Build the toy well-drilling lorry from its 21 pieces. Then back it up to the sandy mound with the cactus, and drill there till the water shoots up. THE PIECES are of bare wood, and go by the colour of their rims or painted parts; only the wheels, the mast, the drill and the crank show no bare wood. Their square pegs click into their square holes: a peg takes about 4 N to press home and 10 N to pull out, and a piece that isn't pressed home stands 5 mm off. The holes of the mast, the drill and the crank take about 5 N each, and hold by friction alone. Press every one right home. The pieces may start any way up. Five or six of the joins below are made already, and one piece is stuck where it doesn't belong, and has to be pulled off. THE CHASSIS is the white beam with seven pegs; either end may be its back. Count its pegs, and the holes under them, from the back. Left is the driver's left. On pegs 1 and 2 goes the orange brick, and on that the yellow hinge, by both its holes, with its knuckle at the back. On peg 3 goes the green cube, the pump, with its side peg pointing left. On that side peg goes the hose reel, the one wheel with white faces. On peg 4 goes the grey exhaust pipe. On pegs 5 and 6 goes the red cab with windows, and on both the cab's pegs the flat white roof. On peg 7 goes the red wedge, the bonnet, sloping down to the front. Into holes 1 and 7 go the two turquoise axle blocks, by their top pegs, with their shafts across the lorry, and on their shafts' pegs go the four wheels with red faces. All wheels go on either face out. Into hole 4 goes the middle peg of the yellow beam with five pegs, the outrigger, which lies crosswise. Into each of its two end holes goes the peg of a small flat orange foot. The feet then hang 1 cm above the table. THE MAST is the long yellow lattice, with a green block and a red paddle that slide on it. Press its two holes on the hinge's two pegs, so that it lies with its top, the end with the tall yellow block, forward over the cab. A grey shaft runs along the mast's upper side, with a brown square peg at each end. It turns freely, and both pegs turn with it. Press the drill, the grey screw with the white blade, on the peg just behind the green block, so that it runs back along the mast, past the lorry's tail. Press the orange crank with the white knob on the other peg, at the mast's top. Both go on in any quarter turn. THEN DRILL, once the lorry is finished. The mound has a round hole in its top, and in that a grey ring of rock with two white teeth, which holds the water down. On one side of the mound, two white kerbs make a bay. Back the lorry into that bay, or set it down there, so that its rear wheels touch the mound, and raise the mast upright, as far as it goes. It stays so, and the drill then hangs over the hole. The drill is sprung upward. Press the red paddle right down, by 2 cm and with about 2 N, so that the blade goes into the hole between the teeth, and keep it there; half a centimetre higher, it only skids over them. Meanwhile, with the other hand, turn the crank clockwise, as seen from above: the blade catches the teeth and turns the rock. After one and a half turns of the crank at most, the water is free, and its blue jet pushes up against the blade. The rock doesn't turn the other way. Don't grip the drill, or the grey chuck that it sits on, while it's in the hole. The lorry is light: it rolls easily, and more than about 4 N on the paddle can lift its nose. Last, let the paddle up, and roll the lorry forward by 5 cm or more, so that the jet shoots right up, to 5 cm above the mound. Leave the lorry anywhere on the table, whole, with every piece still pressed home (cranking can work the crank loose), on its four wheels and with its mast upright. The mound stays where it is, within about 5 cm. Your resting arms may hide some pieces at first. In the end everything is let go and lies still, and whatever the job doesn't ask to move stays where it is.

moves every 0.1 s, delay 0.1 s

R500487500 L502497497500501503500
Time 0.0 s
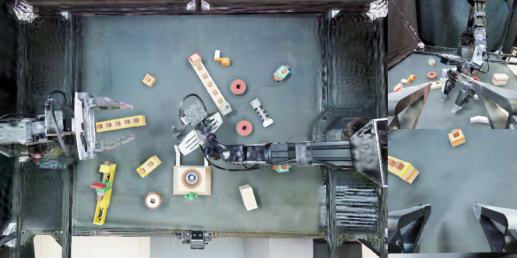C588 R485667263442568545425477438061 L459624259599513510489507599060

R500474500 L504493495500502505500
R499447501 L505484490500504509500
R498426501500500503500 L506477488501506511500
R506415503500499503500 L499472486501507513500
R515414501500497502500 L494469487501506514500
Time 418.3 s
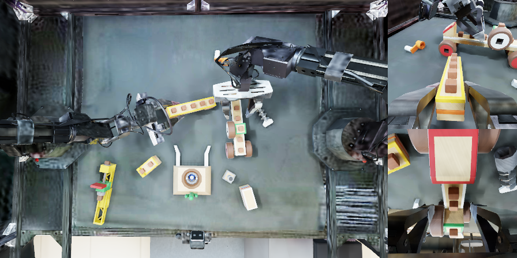C588 R527659265502585447400499494051 L485661271587539531466500594030

R505519491498499497500
R504514493498498497500
R504509494499498497500
R503505496499498498487
R502504497499498498487
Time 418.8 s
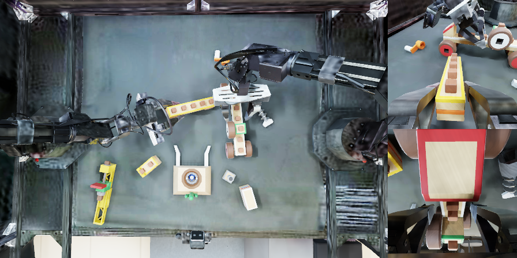C588 R527663264503584446400499494049 L485661271587539531466500594030

R502504497498499498460
R502504497498499498461
R502504498499498498470
R502503498499499498470
R502503498499499498470
R502504498
R502504498
R502503497499498498490
R502503497
R502503498
R502504498
R502503498
R502503498
R502503497
R501503498
R502503497
R502503498
R502503498
R501503497
R500492499499500499490
R499480500500500499490
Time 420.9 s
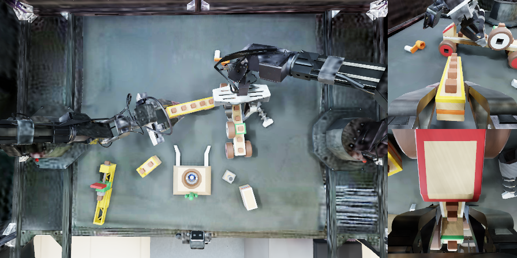C588 R527663264503584446400500493031 L485661271587539531466500594030

R490466504499498502490
R480457508497496506490
R464463514495492512490
R453472519494490517490
R447484523494489520490
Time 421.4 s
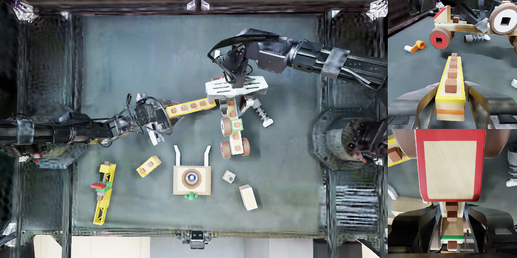C588 R519651267499582443401490487031 L485661271587539531466500594030

R446489523495489522490
R453496519496490519490
R460501515497492516490
R473509508498495510490
R483513502498498505490
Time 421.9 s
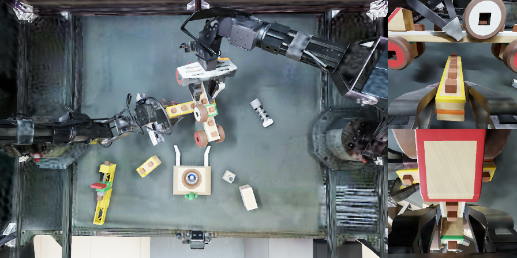C588 R500649275486577438410464475031 L485661271587539531466500594030

R490508499
R494502498
R496497499
R497497499
R497497499
R497497499
R497497499
R497497499
R497496499
R497497499
R497496498
R497497498
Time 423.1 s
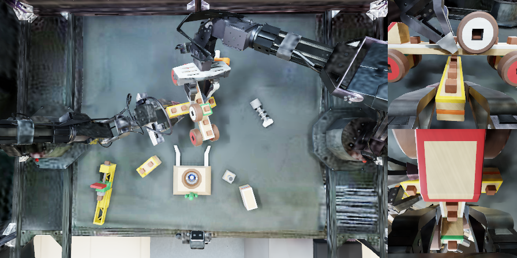C588 R497653276484576437411462475031 L485661271587539531466500594030

R497497498
R498498499
R498498499
R499498498
R498498499
R499498498
R499497499
R498497498
R498497499
R499497499
R498500497
R496503496
R496505495499498501490
R495506494498497501490
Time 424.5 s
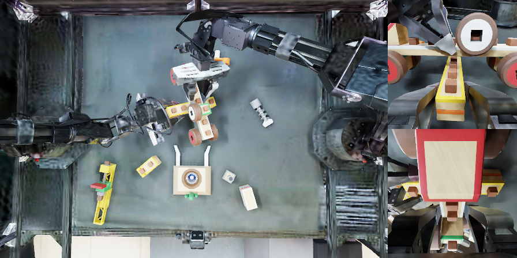C588 R497653276484576437411461475031 L485661271587539531466500594030

R496502495
R497500497
R498498498
R498498499
R499500499
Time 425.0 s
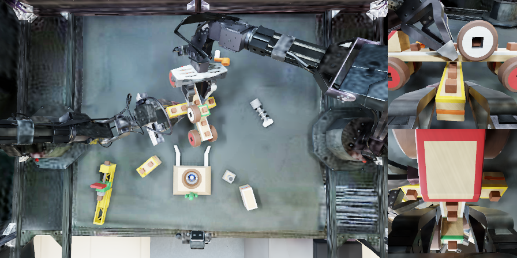C588 R496655275485575436412460475031 L485661271587539531466500594030

R498499500
hold
hold
hold
hold
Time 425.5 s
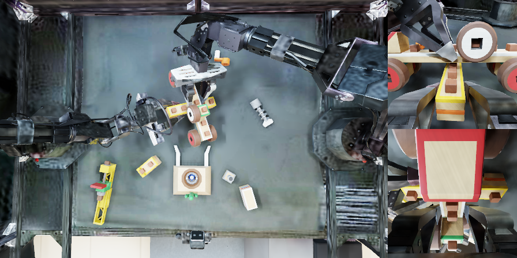C588 R495655275485575436412460474031 L485661271587539531466500594030

hold
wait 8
R501501499501501499490
R502501499
R502501498
R503500499
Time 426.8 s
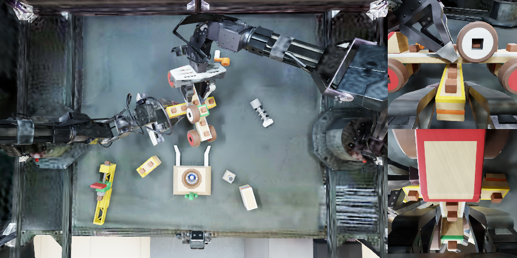C588 R495655275485575436412460474031 L485661271587539531466500594030

R502500499
R502500500
R502500500
R501500500
hold
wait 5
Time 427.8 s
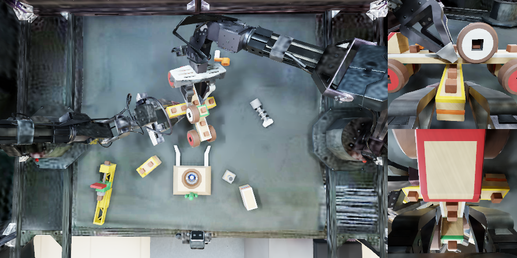C588 R495655275485575436412460474031 L485661271587539531466500594030

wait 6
R502498500500501500490
R503497499
R503498499
R503496500
R502496500
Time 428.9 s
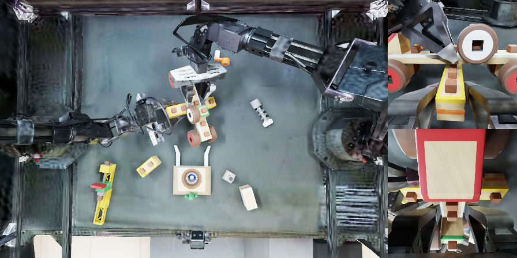C588 R495656275485575436411461475031 L485661271587539531466500594030

R502497500
R501497500
R501498500
R501497500
R501497500
R501497500
R501497500
R502497499
R502497499
R501498500
hold
R501498501
R501498500
R500498500
R500498500
R500497500
R500497500
R500498501
R500498500
R500498499
R500497500
R499498500
R499500500
R499500499
R499501499
R498501499
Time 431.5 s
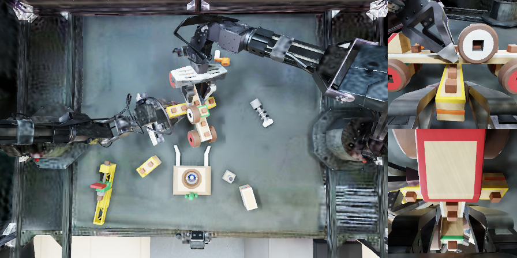C588 R495656275485575436411461475031 L485661271587539531466500594030

R497500498
R497500500
R496500502
R498502502
R501504502
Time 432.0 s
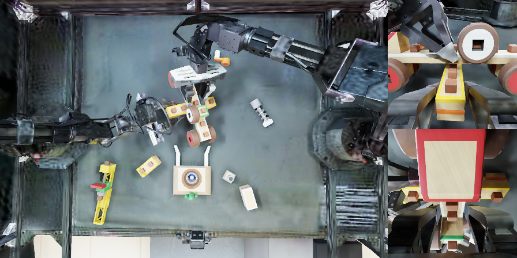C588 R495655275484576436412461475031 L485661271587539531466500594030

R502504502
R504504500
R503505497
R502502496
R500499497
R498498498
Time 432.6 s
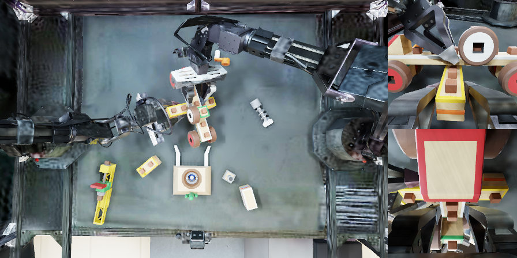C588 R496656274485576436411461476031 L485661271587539531466500594030

R496497498
R495497499
R495498501
R497500503
R499503502
R500505501
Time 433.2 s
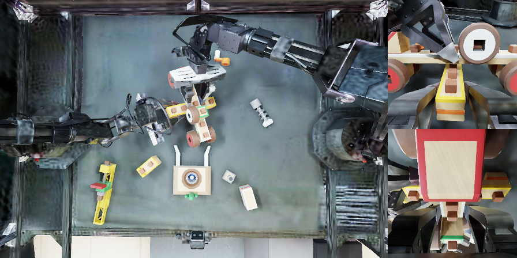C588 R495655274484576436412461475031 L485661271587539531466500594030

R500508500 L500498500
R501509499 L501497500
R502509500 L501497500
R502509499 L502496500500500498490
R502508499 L501496500
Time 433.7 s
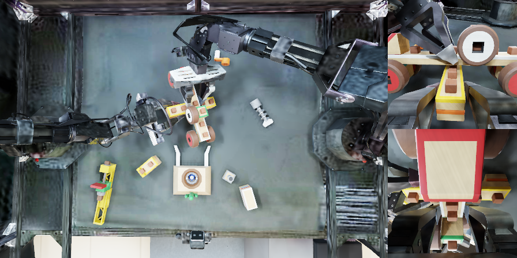C588 R495656274484576437412460475031 L485660271587539531467500594030

R501507500 L502497500
R502507500 L501497500
R502507500 L501497500
R501507499 L501497500
R501507499 L502497500
R501507500 L501497500
R502507499 L501497501
R502508499 L501497500
R501507499 L501497501
R501507500 L501497501
R502507500 L502496501
R501507500 L501497501
R503497501 L500499501500500500490
R503488502500500500490 L499501500
R502489503
R500490503
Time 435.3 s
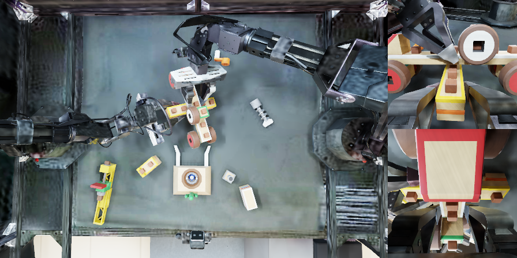C588 R495655274485575436411461475031 L485660270587539530467500594030

R501496503
R502500502
R502501501
R502500502
R500498502
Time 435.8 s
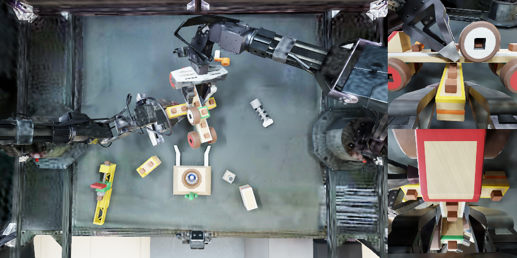C588 R496655274484575436411461476031 L485660270587538530467500594030

R500499503
R500500503
R500500503
R500500503
R500500503
R500499503
R500499503
R499499502
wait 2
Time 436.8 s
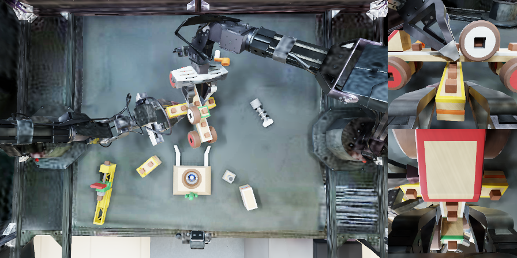C588 R496655274484575436412460475031 L485660271587539530467500594030

hold
R499500501
R499501502
R500501503
hold
R500501500
hold
R499501500
R499501499
R499501499
R499502499
R499502499
R500502499
R500503499
R500502499
R500502499
R500502499
R500502499
R500503498
R500502499
R500503499
R500502499
R500503499
R500503498
R501502498499500498490
R502502498
R502502499
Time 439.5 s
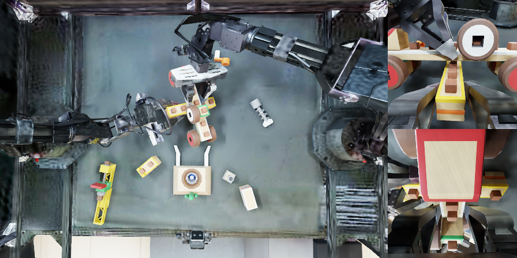C588 R495654275483576437412460475031 L485660271587539530467500594030

R501503498
R501503498
R501504498
R500504498
R500505499
R500504499
R501504499
R500505498
R501504498
R500504498
R500505498
R501505499
R500505498
R501504498
R501504498
R501504498
R500504498
R501505497
R500504499
R502505499
R502505499
R502505498
R502505499
R502505498
R502506498
R502506498
R501506498
R501506498
R502506498
R502506499
R502506498
R502506499
R502507497
R502506498
R502506498
R502505499
R502506499
R502506498
R502506498
R501504499
R501502500
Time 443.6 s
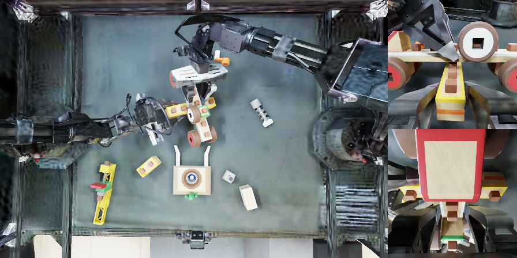C588 R496655274484575436411461476031 L485660271587539530467500594030

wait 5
R500498500
R500495502
R500495501
R499495499
R499496500
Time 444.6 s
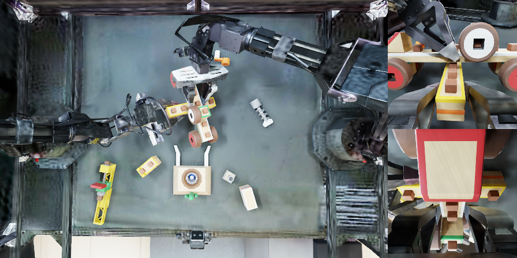C588 R496655274485575436411461475031 L485660271587539530467500594030

R499497500
R499497501
R499496501
R498497500
R499497501
R498497500
R498498501
R498498500
R498498500
hold
R498498500
R499498500
R498498499
R499498500
R499498500
R499498500
R499498500
R499498500
R499498500
R499498500
R499498500
R497499500
R496500500501500501490
R495501500
R495501500
R495500499
R494498501
R495498501
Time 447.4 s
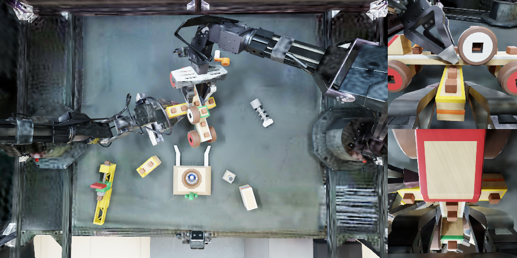C588 R495656274484576436411461476031 L485660271587539530467500594030

R496498503
R499499503
R501500502
R501499500
R502500498
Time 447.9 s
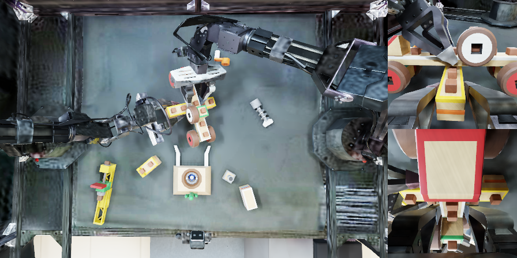C588 R495657275484576436411461476031 L485660271587539530467500594030

R501498496
R501496497
R499494497
R498494497
R497494499
R496493501
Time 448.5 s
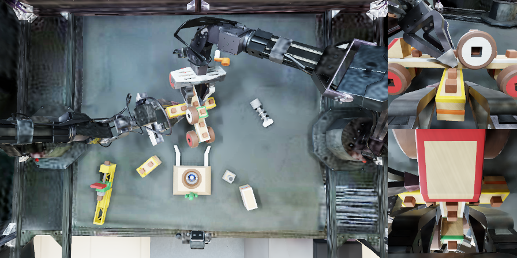C588 R495657274484575436411461477031 L485660271587539530467500594030

R497495503
R497497504
R498499502
R498499499
R499501499 L501499500
R499502499501500500490 L502498500
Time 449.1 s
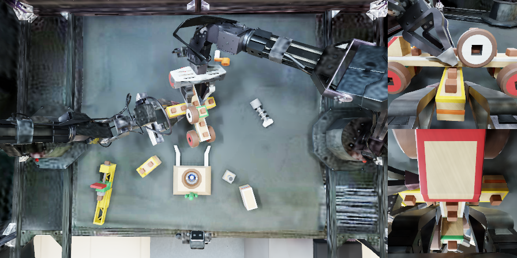C588 R495657275485576437411462476031 L485660271587539531467500594030

R500502499 L502498500
R500502498 L502497500500500499490
R500502499 L502497499
R500501498 L502497499
L502497500
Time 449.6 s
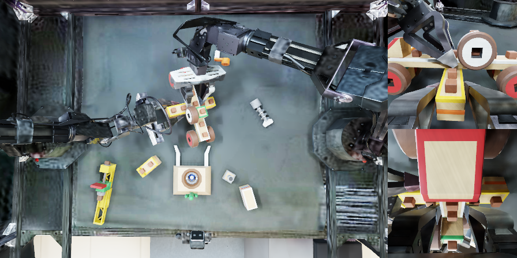C588 R495658274484576437411462476031 L485660271587539530467500594030

L502497499
L502497499
L502497500
L502497500
L502497500
L502496499
L502497499
L502497500
L502497500
L502497500
L502497499
L502497500
L502497500
L502497500
L502497500
L502497500
L502497500
L502497500
L502497500
L502497500
R500504500501499499490 L503495500
R500509500 L504493501501500498490
R500512500501499498490 L505491501501500497490
R500516500501500497490 L505490501501500496490
R502516500499499496490 L505489502501500496490
R504514502498498495490 L505490501501500496490
R502511504499499498490 L505490502500500496490
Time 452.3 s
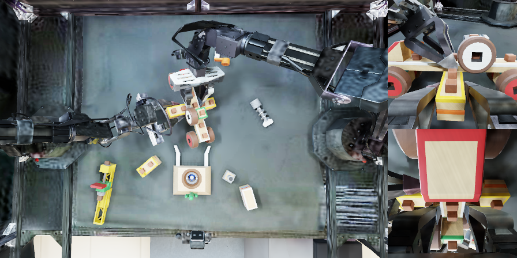C588 R494659274486577438411462474031 L485660270587539530467500594030

R499510504500501501490 L505490502501500497490
R501510502502501498490 L505490502501500497490
R504511498503501494490 L504490503501500497490
R501510500503502497490 L505491501501500497490
R498509501503502501490 L505490503501499496490
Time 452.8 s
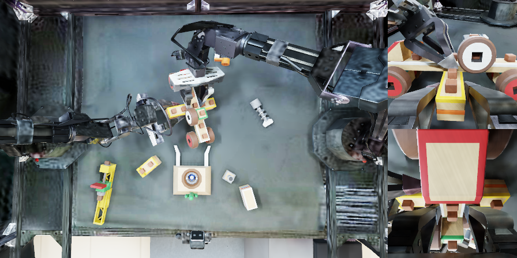C588 R494659273486577438411463474031 L485661270587539530468500595030

R500510502501501500490 L505489503500499496490
R502511503499500498490 L505490503500499496490
R501506503 L503493502500499497490
R499502504498501499490 L502495502500499498490
R500499505498501500490 L500499503499499499490
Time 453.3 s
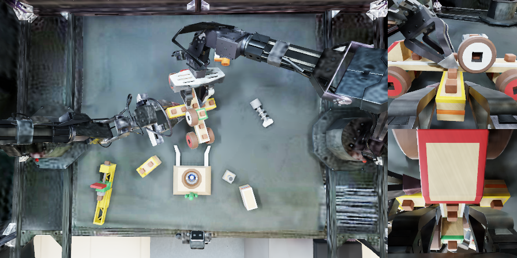C588 R494659273485577438411463474031 L485661270587539529468500595030

R499495505 L499500503499499500490
R499496505 L499500503
R498496505 L499500503
R499497506 L499500504
R498497506 L499501503
